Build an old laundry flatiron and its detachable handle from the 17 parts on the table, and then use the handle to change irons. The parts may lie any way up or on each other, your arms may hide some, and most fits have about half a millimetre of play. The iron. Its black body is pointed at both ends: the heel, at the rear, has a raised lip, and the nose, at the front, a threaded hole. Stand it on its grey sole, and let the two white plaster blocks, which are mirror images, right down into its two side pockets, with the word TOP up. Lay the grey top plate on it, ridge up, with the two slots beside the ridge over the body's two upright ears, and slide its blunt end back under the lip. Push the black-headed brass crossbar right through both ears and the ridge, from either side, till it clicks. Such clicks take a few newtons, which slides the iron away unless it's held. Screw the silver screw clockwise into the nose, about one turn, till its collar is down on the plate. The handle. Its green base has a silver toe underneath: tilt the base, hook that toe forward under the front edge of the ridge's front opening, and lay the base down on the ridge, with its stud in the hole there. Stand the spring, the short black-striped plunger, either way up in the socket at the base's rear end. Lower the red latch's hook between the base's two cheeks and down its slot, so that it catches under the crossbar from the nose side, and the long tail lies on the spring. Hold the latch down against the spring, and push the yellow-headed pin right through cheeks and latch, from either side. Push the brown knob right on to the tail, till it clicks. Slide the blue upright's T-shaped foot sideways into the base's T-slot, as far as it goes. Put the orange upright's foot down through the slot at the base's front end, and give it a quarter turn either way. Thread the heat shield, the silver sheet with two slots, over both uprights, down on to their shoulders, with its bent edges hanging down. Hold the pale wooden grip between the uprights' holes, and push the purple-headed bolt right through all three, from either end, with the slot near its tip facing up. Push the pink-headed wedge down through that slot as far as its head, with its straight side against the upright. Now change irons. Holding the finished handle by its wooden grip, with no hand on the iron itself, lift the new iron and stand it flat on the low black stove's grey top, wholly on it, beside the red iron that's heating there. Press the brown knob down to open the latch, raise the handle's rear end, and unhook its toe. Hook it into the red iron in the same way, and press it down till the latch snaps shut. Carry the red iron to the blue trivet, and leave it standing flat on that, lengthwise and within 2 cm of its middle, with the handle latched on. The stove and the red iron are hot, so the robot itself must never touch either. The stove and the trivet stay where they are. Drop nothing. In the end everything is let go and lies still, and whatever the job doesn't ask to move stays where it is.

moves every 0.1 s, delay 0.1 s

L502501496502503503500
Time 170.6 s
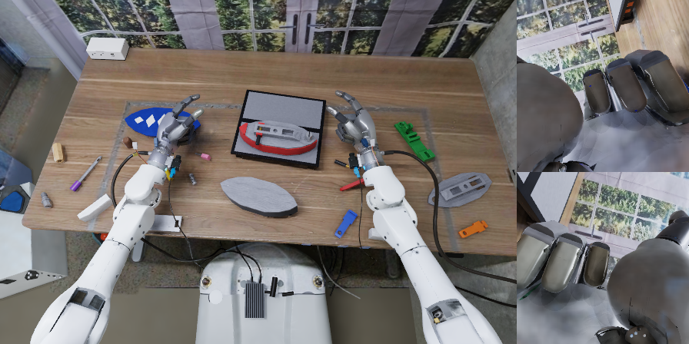C565 R549670384411490544466451420095e588650242 L460674384593486534478552583095e415651248

L504503491505507505500
L504505486508512509500
L505507483510514512500
L505507481512516515500
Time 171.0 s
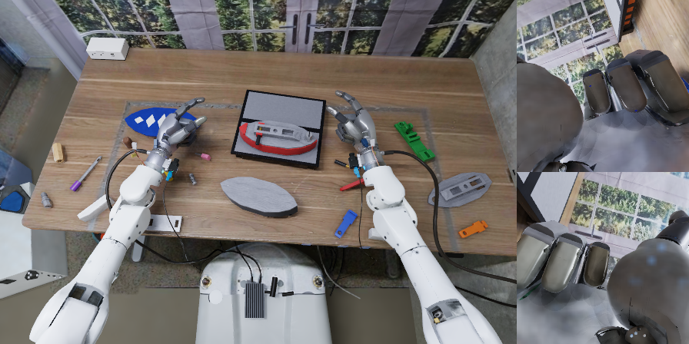C565 R549670384411490544466451420095e588650242 L462675379598492520485542589095e415650251

L507508479512517517500
L506506480512516519500
L507504480512515520500
L508502480511513522500
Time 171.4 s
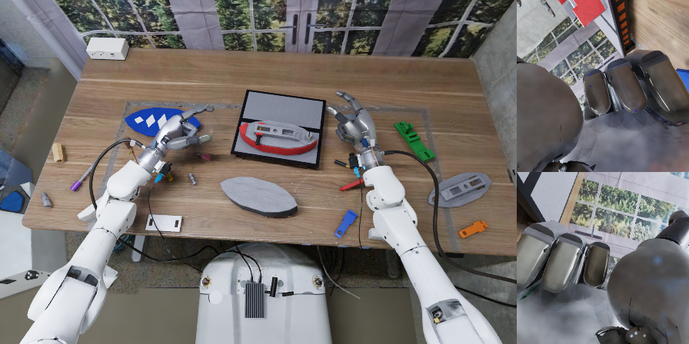C565 R549670384411490544466451420095e588650242 L466678369599516496500524597095e413646258

L508501479511512523500
L510498477511512523500
L512500476510511523500
L512499476510510523500
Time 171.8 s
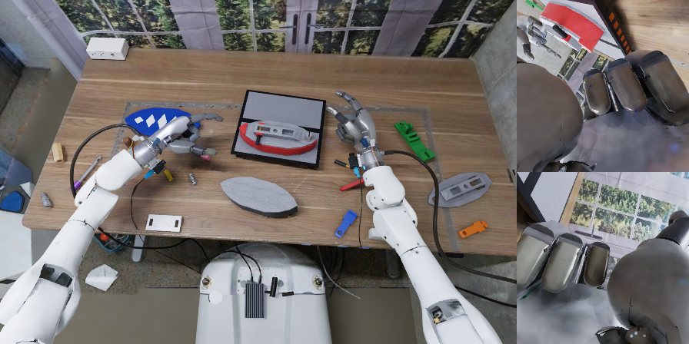C565 R549670384411490544466451420095e588650242 L470679361586549485511510599095e403640256

L513499475511510524500
L514498475511510524500
L516497475510509524500
L519500474510508524500
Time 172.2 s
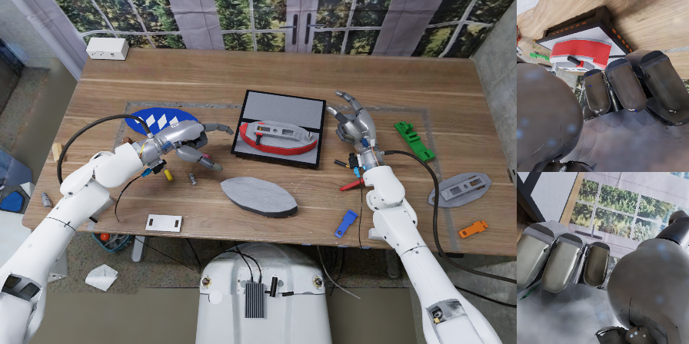C565 R549670384411490544466451420095e588650242 L474680352560578485522502597095e393634251

L522501472510508525500
L527505469509507525500
L533507466509505525500
L537510465507504522500
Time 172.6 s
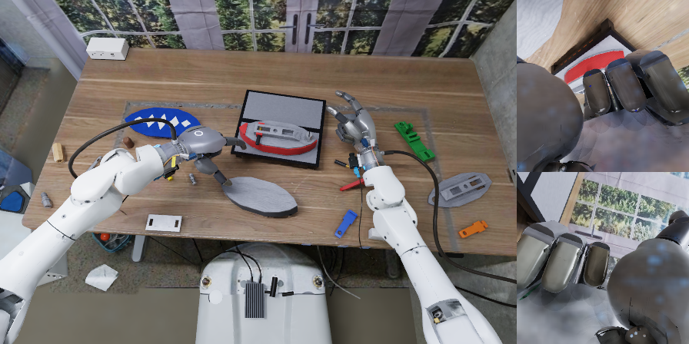C565 R549670384411490544466451420095e588650242 L481683342525597494530499595095e389631247

L540510465506503519500
L533508473504502514500
L528505477502502509500
L514503490502501505500
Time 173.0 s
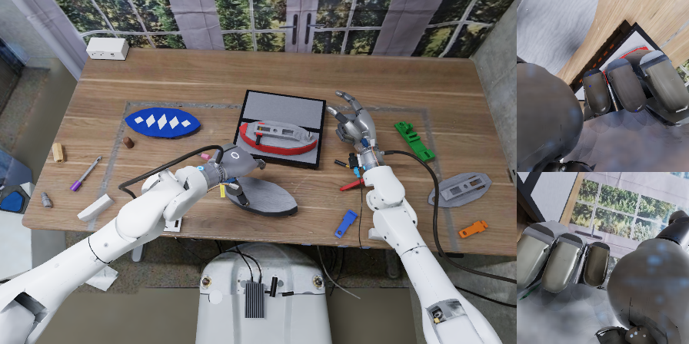C565 R549670384411490544466451420095e588650242 L492688332498600502533499594095e394636249

L508500495
hold
hold
hold
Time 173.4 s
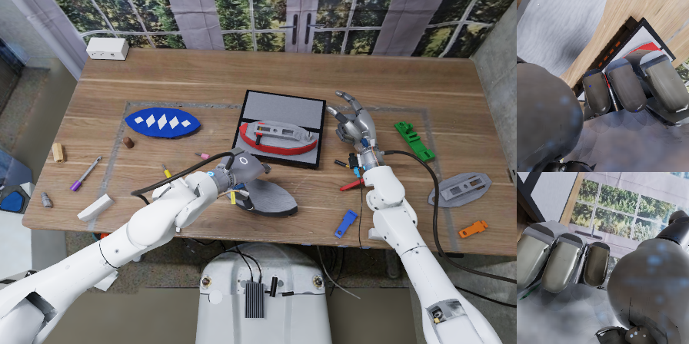C565 R549670384411490544466451420095e588650242 L495688330495600503534499594095e397638249

L498507502
L495514503
L493520502
L493521501
L495518500
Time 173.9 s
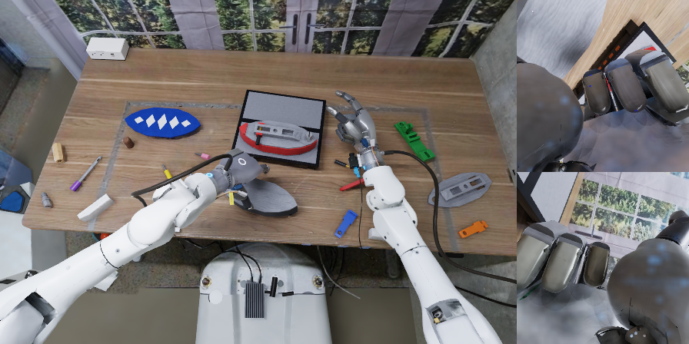C565 R549670384411490544466451420095e588650242 L494692331496600503534498594095e396638249

L496514499
L498513499
L499513499
L499513499
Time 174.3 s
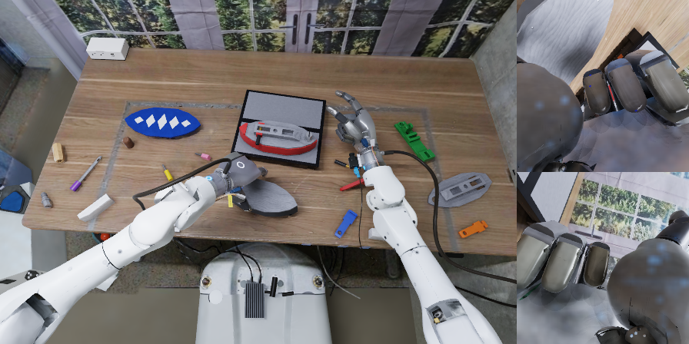C565 R549670384411490544466451420095e588650242 L493698331495600503534499594095e397639248

L500512498
L500512499
L500513499
L499509499
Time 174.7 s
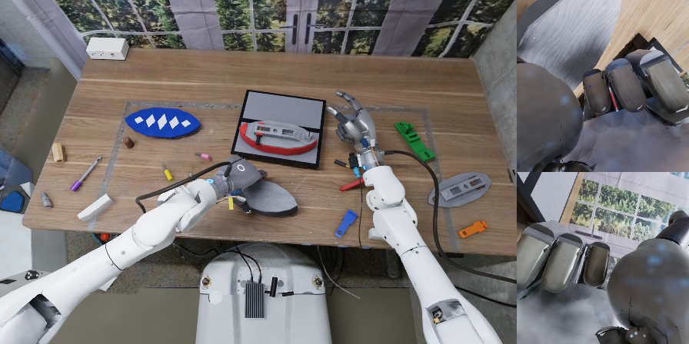C565 R549670384411490544466451420095e588650242 L493702332495600503534499594095e397640247

L500504498
hold
hold
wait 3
L500500499501501500460
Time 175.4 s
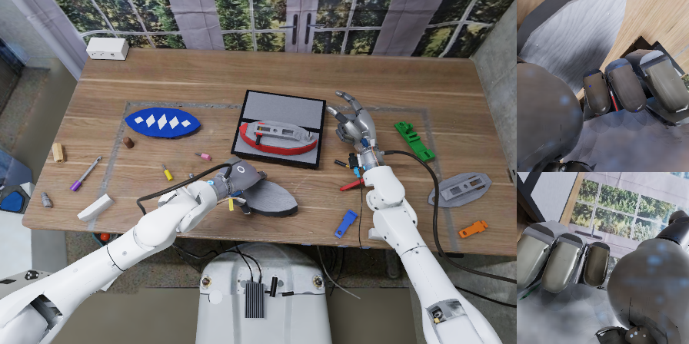C565 R549670384411490544466451420095e588650242 L492703331495600503534499594095e398640247

L500500500501501500460
L499501500500500500460
L499500500500500500460
L499500500500500500460
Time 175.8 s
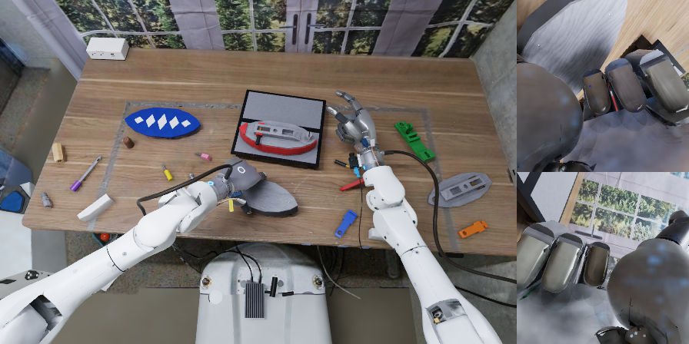C565 R549670384411490544466451420095e588650242 L493703331495600504534498594088e397640247

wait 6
L500493500
L500485500
L502479502
L502476504
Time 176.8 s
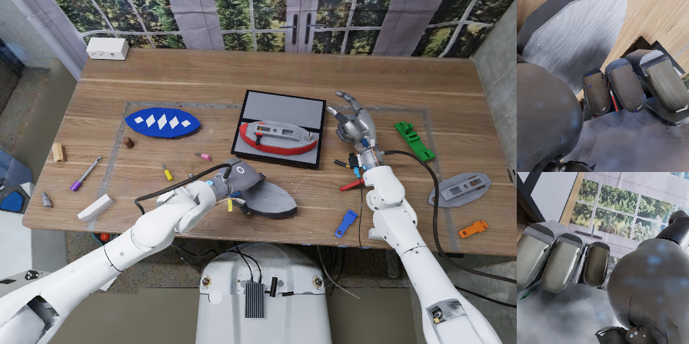C565 R549670384411490544466451420095e588650242 L492701330495600502534500594088e397639247

L501483504
L501491504
L501496503
L502497503
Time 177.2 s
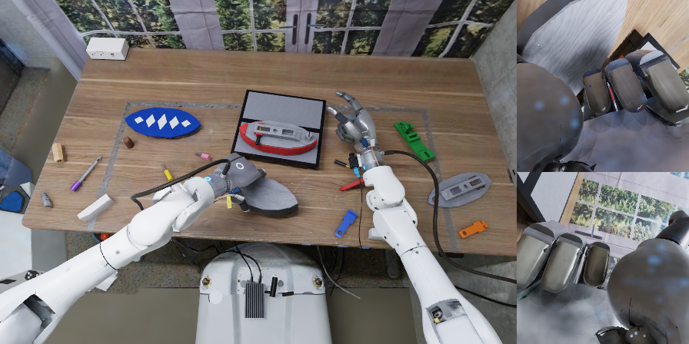C565 R549670384411490544466451420095e588650242 L492697330495600503534499594088e396638247

L501497503
L502497502
L502497501
L502498501
L501499501
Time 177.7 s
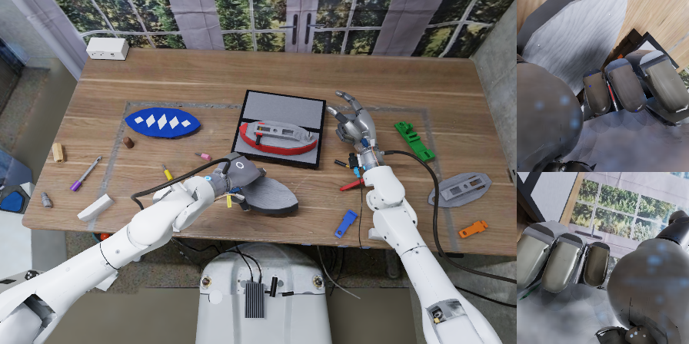C565 R549670384411490544466451420095e588650242 L492696331495600503534499594088e396638247

hold
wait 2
L500495502500499495490
L500491503500498490490
L496488504500496486490
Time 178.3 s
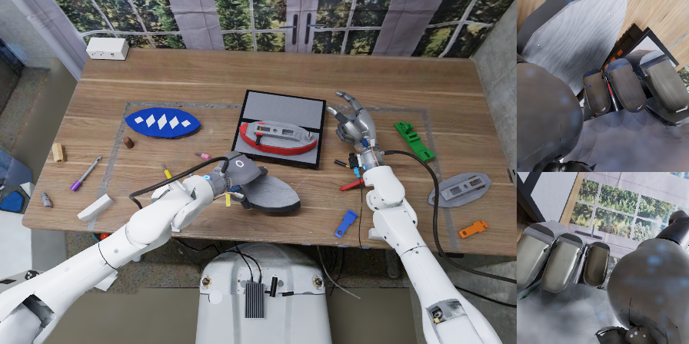C565 R549670384411490544466451420095e588650242 L494694332501600503534496594088e395638247

L496486503500496483490
L495486504500495483490
L494486505499495483490
L495486504499496482490
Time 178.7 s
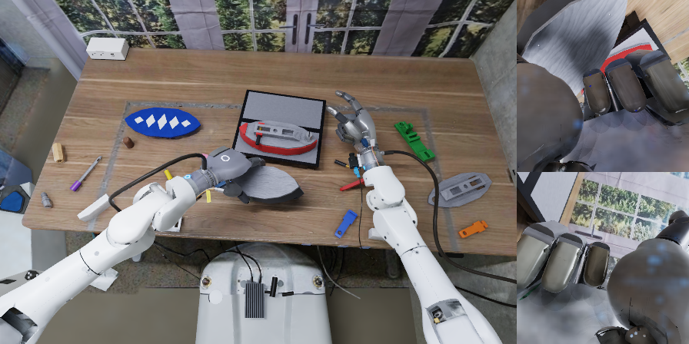C565 R549670384411490544466451420095e588650242 L494687333526596504526489596088e391636241

L494486505500496482490
R494496494503497499500 L495487504499495482490
R488492488506494497500 L496487504499495482490
R480489479510489495500 L497486504499495481490
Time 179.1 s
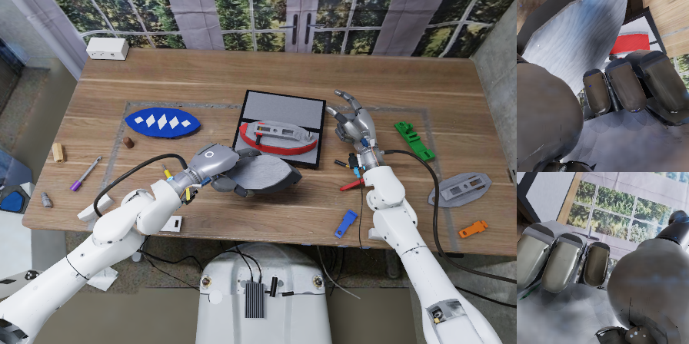C565 R547668383409490541468454417095e588650242 L493680336551586506516483597088e390635235

R474487472513485494500 L498486504499496481490
R469483467515482493500 L498486503499496481490
R466479465517481492500 L498486504499495481490
R465477465518481492500 L498486504499495481490
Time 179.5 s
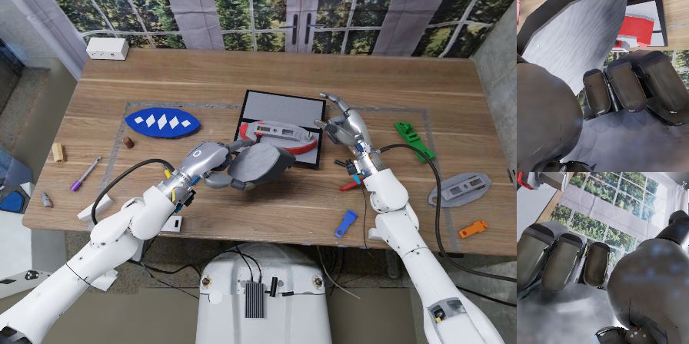C565 R535662370402492517485474404095e589650244 L493672338572568510505481598088e392638232

R465477465518481492500 L499485503499496481490
R465476466518481493500 L500485503500496481490
R465476467518481493500 L500485504500496480490
R467481473514485494500 L500486503499496480490
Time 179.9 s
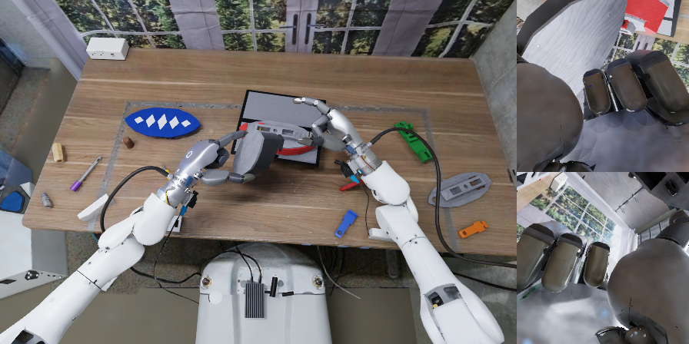C565 R521652355401503489511500401095e587648250 L492665340588546515493481598088e397643230

R470485479511488495500 L500486503499496481490
R474493486506493498500 L500484503499496481490
R477497493 L501485503499496481490
R486500496 L501488502499497484490
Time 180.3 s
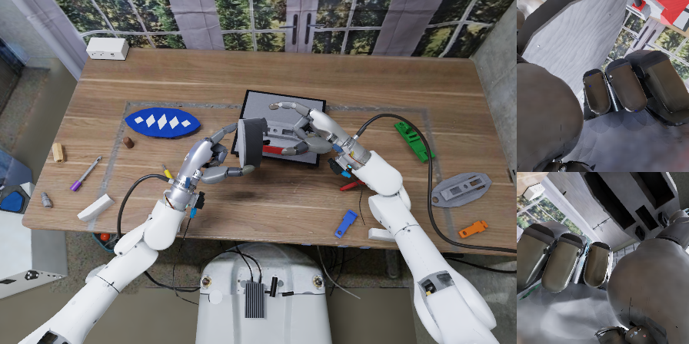C565 R510648348403510476525512404095e585648255 L492658342596520521482485597088e404649229

R495500497 L502490502500498488490
L501494501500499493490
L501497500
hold
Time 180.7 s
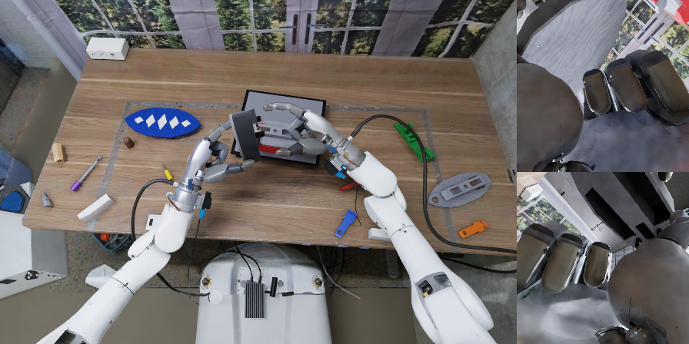C565 R508648347404510476525512404095e585648254 L492655343597507524477488597088e409652229

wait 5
R491501498500502499500
R482501495500503499500
R482500493
R485500495500501500500
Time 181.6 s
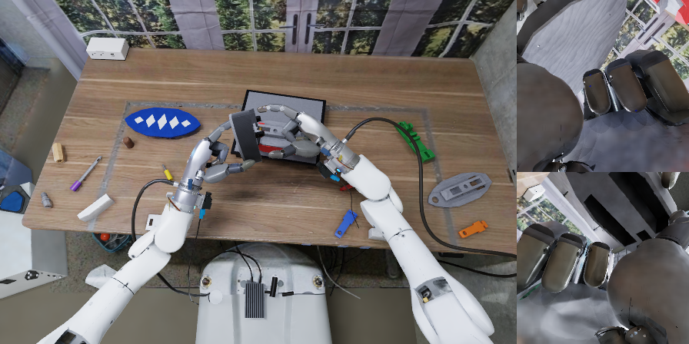C565 R503648346403511478523512403095e585649252 L492655343597506523477489597088e409652229

R487500497
R487500496
R488501497
R488502496
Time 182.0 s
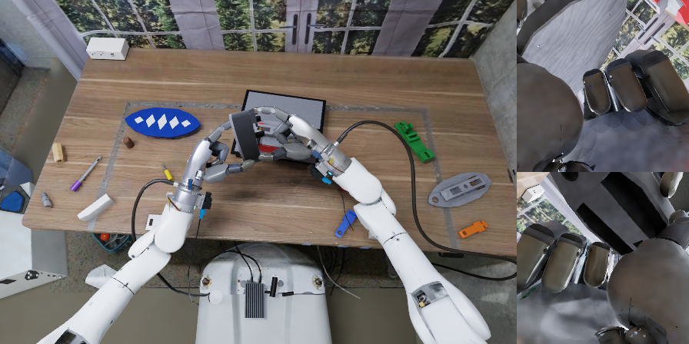C565 R498649345403511479522512403095e583650250 L492655343597506523477489597088e409652229

R488501497
R487501497
R492500498
R497500498
